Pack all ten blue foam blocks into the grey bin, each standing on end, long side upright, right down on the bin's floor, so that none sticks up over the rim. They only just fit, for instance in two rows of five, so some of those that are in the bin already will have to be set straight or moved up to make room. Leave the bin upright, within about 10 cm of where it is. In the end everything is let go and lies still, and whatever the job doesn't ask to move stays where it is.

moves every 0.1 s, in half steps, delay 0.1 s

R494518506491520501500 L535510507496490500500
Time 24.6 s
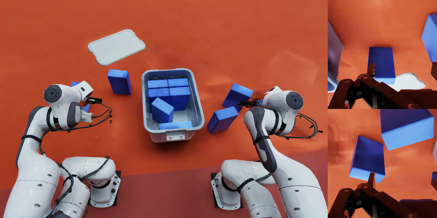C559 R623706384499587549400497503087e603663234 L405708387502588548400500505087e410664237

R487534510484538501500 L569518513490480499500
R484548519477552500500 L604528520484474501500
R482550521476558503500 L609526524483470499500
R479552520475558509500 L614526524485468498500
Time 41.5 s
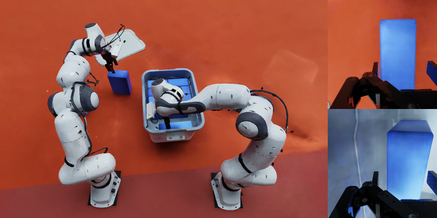C559 R515759374521594473489529595077e595649335 L419738477521598498490500401077e404665358

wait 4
R500518500500500500510
R501536502498500501510
R498554501498500501508
R499556503
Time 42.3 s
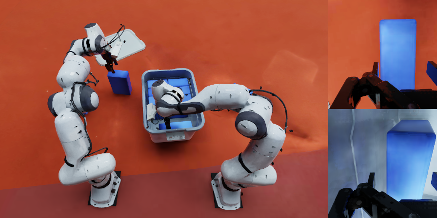C559 R515765374520594472489531594087e594650337 L419738477521598498490500401077e404665358

R497546502
R496538500
R497532502
R498528501
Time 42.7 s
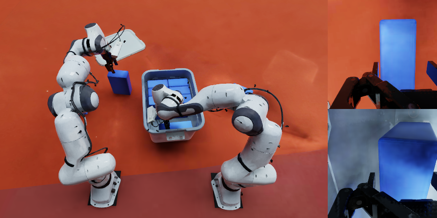C559 R515773374521594472489531594087e593652340 L419738477521598498490500401077e404665358

R498510508512500500500
R495494515524500501500
R496486517530498503500
R498486513529500505500
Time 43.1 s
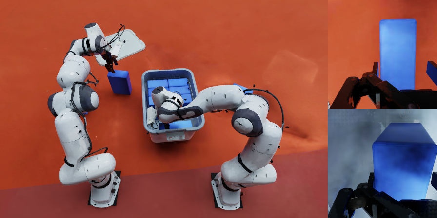C559 R515773377520596482489520597087e593651338 L419738477521598498490500401077e404665358

R499498510517500504500
R501502502
R498504501
R498502504
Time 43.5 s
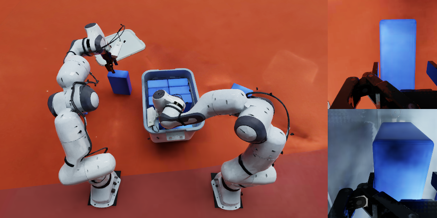C559 R515772378518598492488510599087e592647331 L419738477521598498490500401077e404665358

hold
hold
hold
hold
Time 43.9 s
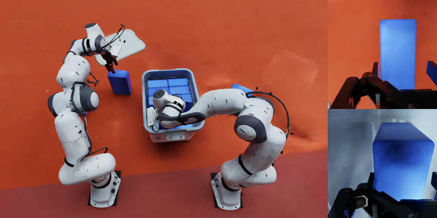C559 R514772378518598492488510599087e593647331 L419738477521598498490500401077e404665358

hold
R499500498500500500460
R500500500500500500460
R500498500500500500460
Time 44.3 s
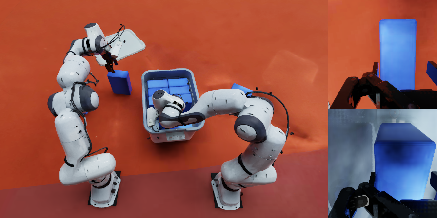C559 R514772378518598492488510599074e593647331 L419738477521598498490500401077e404665358

R500498500500500500460
R503474501500500500460
R503450501499502503460
R506406501500502507460
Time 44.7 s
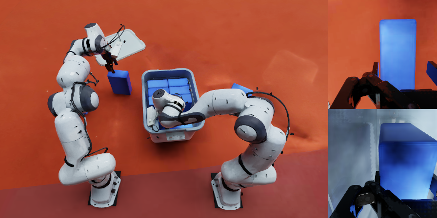C559 R514767379517598492489510599071e593645326 L419738477521598498490500401077e404665358

R507384500500500512490
R512374500500500514490
R512378500499502517490
R515380502497502518490
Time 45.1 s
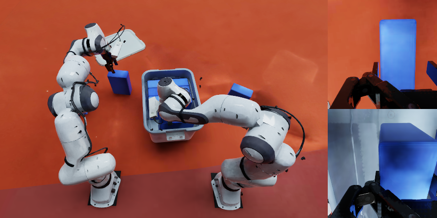C559 R516742380507599492489508599071e593640306 L419738477521598498490500401077e404665358

R518380503498500520490
R524380504498500520490
R526382505498500520490
R533384503497500518490
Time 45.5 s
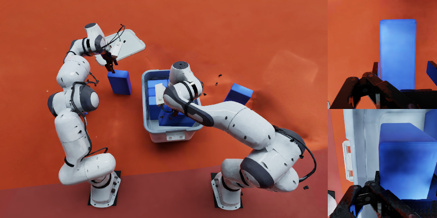C559 R520717381493599492488507599071e592639288 L419738477521598498490500401077e404665358

R536386506500502519490
R545388505500502519490
R552392503500500519490
R569410509498500520490
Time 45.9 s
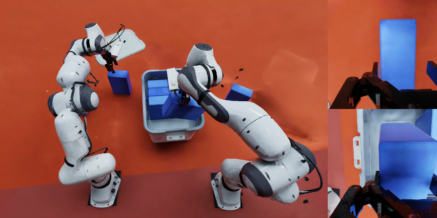C559 R530694383480598492489506599071e594639281 L419738477521598498490500401077e404665358

R581428513498502520490
R600464513499502522490
R608484511500504523490
R611516511501504525490
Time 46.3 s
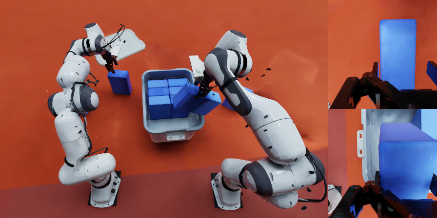C559 R551684387465593492491506599071e597639278 L419738477521598498490500401077e404665358

R606532512502502527490
R600548513501502528490
R599552516500504531490
R592558516501504532490
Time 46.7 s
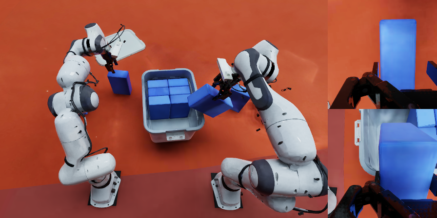C559 R574694390447585492493505600071e600639277 L419738477521598498490500401077e404665358

R589564518502504534490
R581576516503504536490
R576580516502504537490
R567588517502504537490
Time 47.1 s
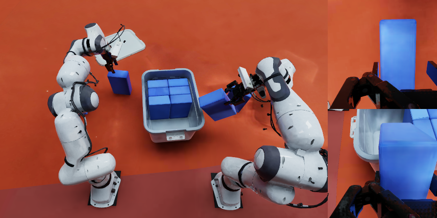C559 R593710392427569495496503600071e607638287 L419738477521598498490500401077e404665358

R561590519503504538490
R555594517503506538490
R554594516503508538490
R552592515504508537490
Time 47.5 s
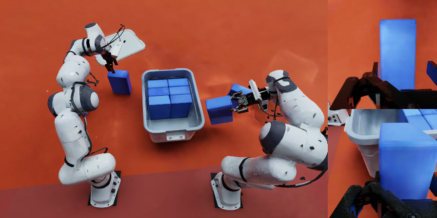C559 R606732395411546499500502600071e617640307 L419738477521598498490500401077e404665358

R553590517504506537490
R544578518505504530490
R536564516503504524490
R515524509503502512490
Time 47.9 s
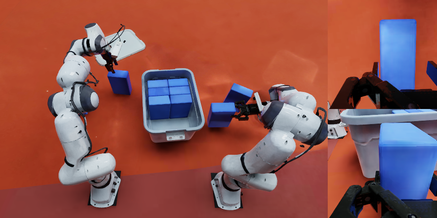C559 R615751397403525503503502600071e628647328 L419738477521598498490500401077e404665358

R505496504
R498484504
R498492504
hold
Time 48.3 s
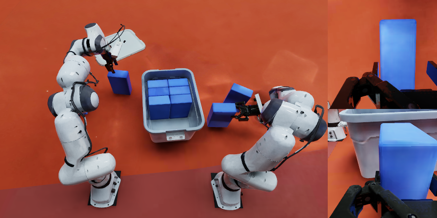C559 R615751398403523503503501600071e630649332 L419738477521598498490500401077e404665358

hold
R499496503
hold
hold
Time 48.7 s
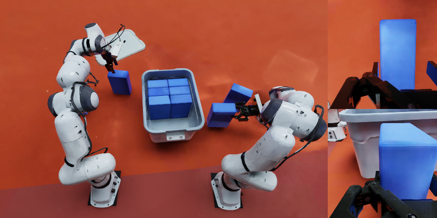C559 R615751398403523503503500600071e631650332 L419738477521598498490500401077e404665358

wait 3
R507522500500500504490 L503522501500502500511
R515546502501502509490 L507544500500502500511
R518552503502502511490 L510564501500500500508
R514540503501500509490 L510564501
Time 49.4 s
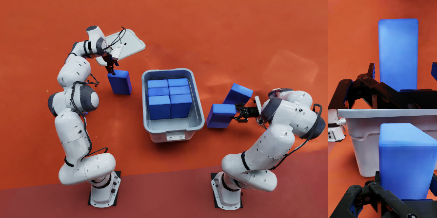C559 R618758398402518505505500600071e633653336 L420746477521598498489500401088e404666358

R505522504 L506552501
R502522503 L504542502
R503518501 L504522502
R503508501 L503508501
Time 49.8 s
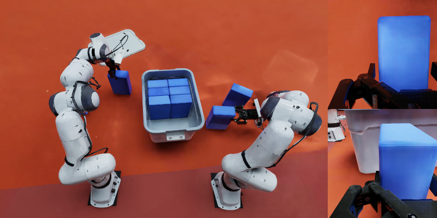C559 R618762398401517504504500600071e636657341 L421755477521598498489500401087e404667359

R501504502
hold
hold
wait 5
R500502500500500500516 L500498500500500500460
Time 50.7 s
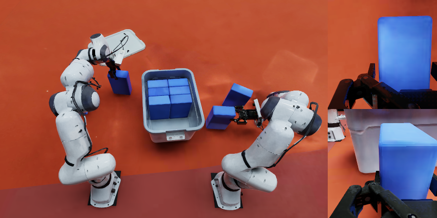C559 R618762398402517504504500600071e636658341 L421754477521598498489500401087e404667359

R500502500500500500516 L500498500500500500460
R500502500500500500516 L500498500500500500460
R500498500501500502511 L500498500500500500460
R496490500502500487500 L502474499500500500460
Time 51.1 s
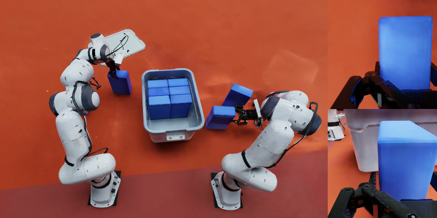C559 R618763399402517504504500600087e635656339 L421754477521598498489500401071e405666359

R491488501499500472500 L502450496500500500460
R479482497497500450500 L511412477501498502460
R474480495496500441500 L521394459
R472482494496502437500 L533394439500496504490
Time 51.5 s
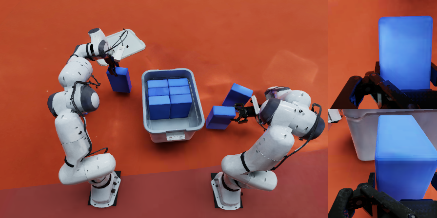C559 R616760399412547503504500600087e626647327 L424738473520598499490501401071e407660353

R474484495497502438500 L536404433501494506490
R474488495498502436500 L538416429501494506490
R474486495496502437500 L539414426503494505490
R474486495497502438500 L539412426503494505490
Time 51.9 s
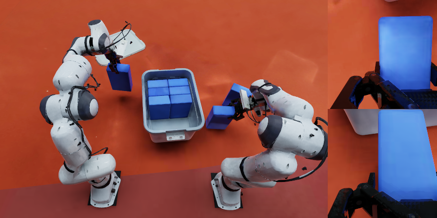C559 R611756400444583503505499600087e613638305 L432718458516599501493502400071e412648338

R478490495496500441500 L541414425501494506490
R485494495495500451500 L541416425501494506490
R486494497497502462500 L542416427501492506490
R499496498498502482500 L543418426503492505490
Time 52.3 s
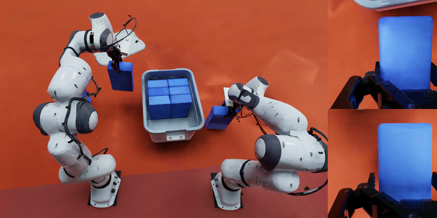C559 R607754399477597501504500600087e607637293 L441699443512599503498503400071e417641322

R502500496 L545420425500494504490
R507502496 L550424424502494503490
L554428424502494503490
R496500498 L571446425503494501490
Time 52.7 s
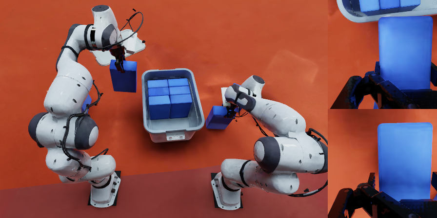C559 R607754399479598501505500600087e606637292 L452682427509599505502505400071e421638308

L582462423
L589484428502496496490
L595494429503494493490
L598506430503494493490
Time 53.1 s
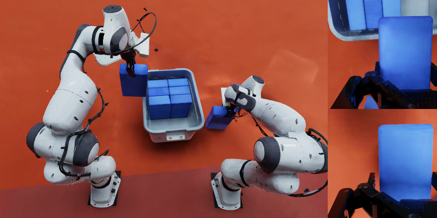C559 R607754399479598501505500600087e606637292 L471676410512599506505506400071e424637297

L597510433503496493490
L596514435503496493490
L592520436504496491490
L578526447503496493490
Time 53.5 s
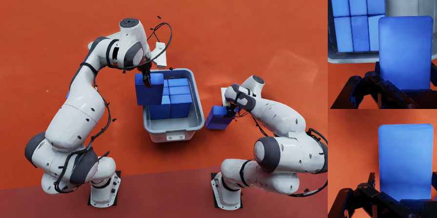C559 R607754399479598501505500600087e606637292 L492678395517598508508507401071e426638287

L561530458503496493490
L531518481
L508506497
L496498505
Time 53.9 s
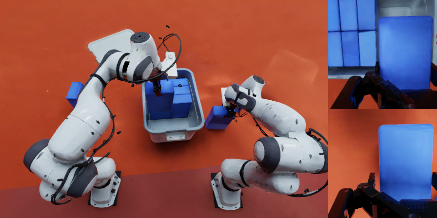C559 R607754399479598501505500600087e606637292 L500682390520597510510508401071e427639281

hold
hold
hold
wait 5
L499528503
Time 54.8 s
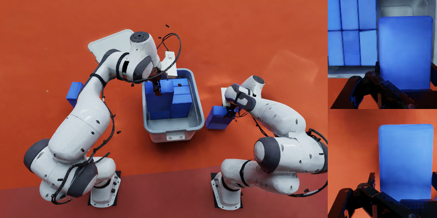C559 R607754399479598501505500600087e606637292 L500682390520597510510508401071e427639281

L498558504
L501590506
L504598502
L504600502
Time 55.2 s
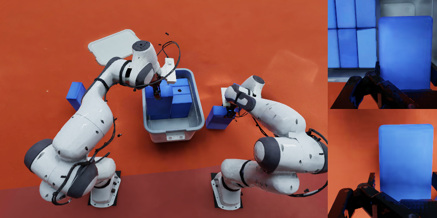C559 R607754399479598501505500600087e606637292 L500698391519598509510507401071e427639281

L502600503
L503600508
L505602508
L506602510
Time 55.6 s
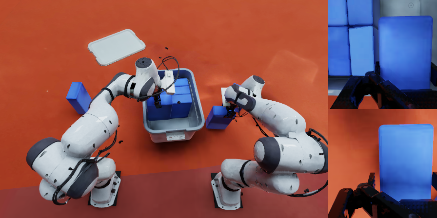C559 R607754399479598501505500600087e606637292 L501720393519598509510508401071e428639284

L506600510
L505594508
L503592508
L499570506
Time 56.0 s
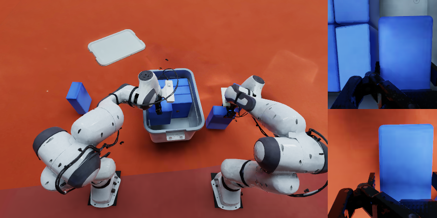C559 R607754399479598501505500600087e606637292 L502740394520598509509507401071e429638291

L500552504
L499534506
L500532507
L498530508
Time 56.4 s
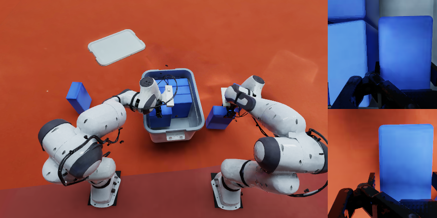C559 R607754399479598501505500600087e606637292 L502748395520597509509508401071e429638297

L500530507
L499518503
L498506501
L496500500
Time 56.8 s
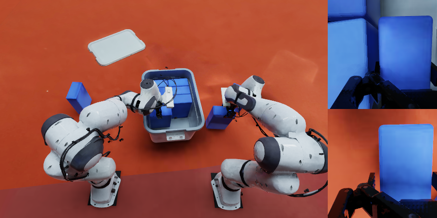C559 R607754399479598501505500600087e606637292 L502753396520597509510507401071e429638302

L496500500
L496500500
hold
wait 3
R498500501500500500460 L500500500502500499514
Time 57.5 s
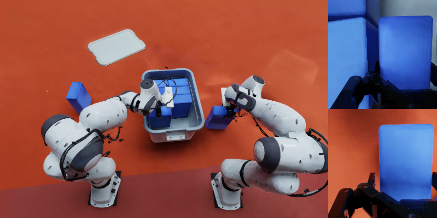C559 R607754399479598501505500600087e606637292 L502753396520597510510508401071e429638301

R498500501500498500460 L500500500502500499506
R498500501500498500460 L500500500502500499506
R500500500500500500460
R498478501500500500460 L504476495
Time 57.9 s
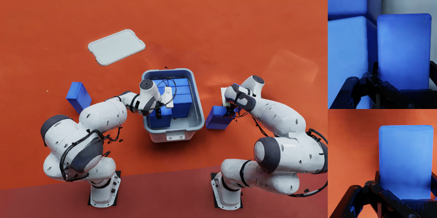C559 R607754399479598501504500600071e606637291 L501753396520597511510509401077e429638299

R497454499502500499460 L503452493
R490412499501498497460 L497422492500502500500
R485392495500496496490 L492416491498504501500
R479382497499496494490 L467426499497512502500
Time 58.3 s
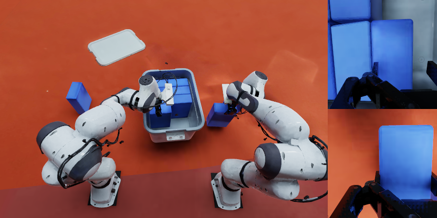C559 R605739399480598502503499600071e605638285 L501739396520597511508509401077e429638293

R477386498500498493490 L444440509497518502500
R473388498500496493490 L411464520498526504500
R469388496500496493490 L396476522498534508500
R467388497500496493490 L385490527498536508500
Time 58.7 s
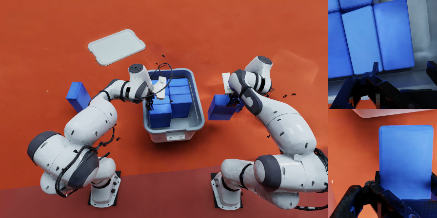C559 R599715399484599503500497600071e603639278 L483730399517598506489508401077e426638288

R467390497500496493490 L385494531498536508500
R462392495500496493490 L387500530500536507500
R458392498500496493490 L390504531501536509500
R444400497501496494490 L388508532501536509500
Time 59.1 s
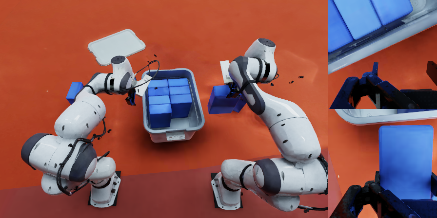C559 R591692398489599504497496600071e602639277 L458729406512599502461507408077e423638290

R432410497501496497490 L386508533501536509500
R414436494501496502490 L386508533503536508500
R400454494500496504490 L386508533503536508500
R391484492501496506490 L388508532504534507500
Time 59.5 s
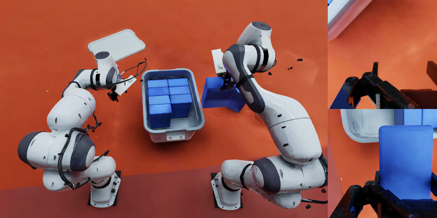C559 R573677397488599505494494600071e602639279 L433731412506600501437505422077e420637295

R387500492501496506490 L387510535504534507500
R390516493503496508490 L387510535504536507500
R391522495501496509490 L388510536504536507500
R411524497501496509490 L387510537506536506500
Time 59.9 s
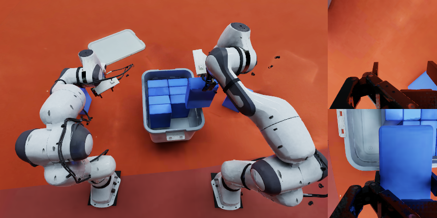C559 R549679395482598506491493599071e600638281 L409733419501600504419503442077e417637300

R426522499501496506490 L386510536506536506500
R464510499 L386510533508536505500
R490500499 L387510535508536505500
R506494501 L387510535508536505500
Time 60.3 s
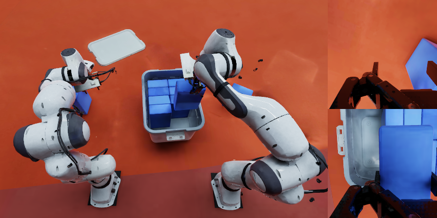C559 R539682394479598506490492599071e600638282 L383735426499600509406502467077e412638308

R502496499 L387510537508536505500
L390510540508536502500
L391510537508536502500
L409508531507530500500
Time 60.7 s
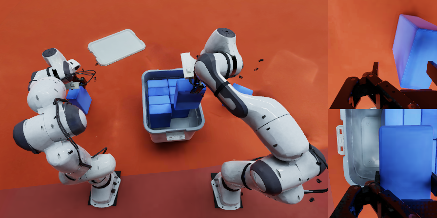C559 R540682394479598506489492599071e600638282 L359737432499599515400500494077e407640317

L427506526506524499500
L467504516503512498500
L493502507
L509500504
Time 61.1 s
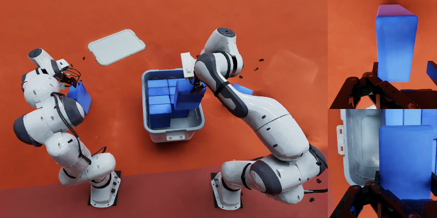C559 R540682394479598506489492599071e600638282 L349738436501598518400501504077e404642322

L506500501
hold
hold
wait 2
R501530502 L500498500500500500511
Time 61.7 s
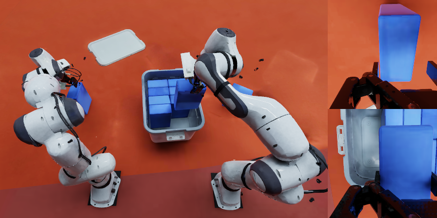C559 R540682394479598506489492599071e600638282 L350738436501598518400501504077e404642322

R501560502 L500498500498500501511
R498592504503502501490 L500500500498500501508
R494598501
R494602501
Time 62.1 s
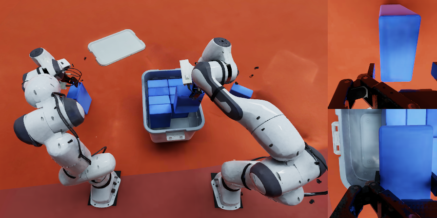C559 R540698394480598506490492599071e599639281 L350738436501599517400500504088e404642322

R494602506
R492600510
R489600512
R490600511
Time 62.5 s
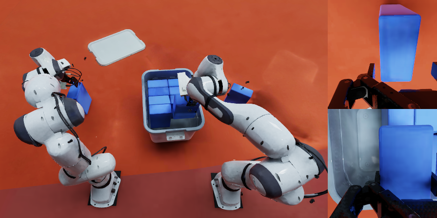C559 R539719396480598506490491599071e598638282 L350738436501599517400500504088e404642323

R493602511
R492596510
R490592506
R492572505 L500522500
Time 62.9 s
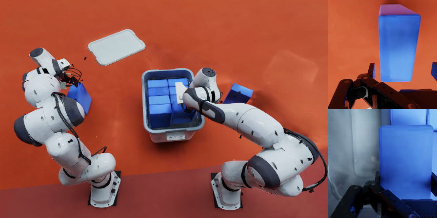C559 R538740397480598506490492599071e598638290 L350738436501599517400500504088e403642323

R495554503 L501546502
R495534508 L501566506
R496530509 L503564508
R496530509 L503550508
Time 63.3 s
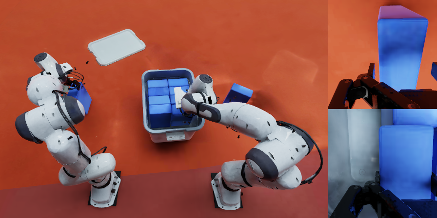C559 R537749399479598507490491599071e597638296 L350749436501599516400500504088e402644327

R497530507 L501542506
R496518505 L502522503
R498506504 L503506501
R498502504 L502496499
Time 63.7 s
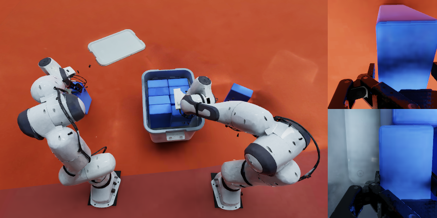C559 R537752399479598506490492599071e597638299 L349755437501599517400500504088e402645330

R498502504 L503498498
R498502504
R498502504
R499502503
hold
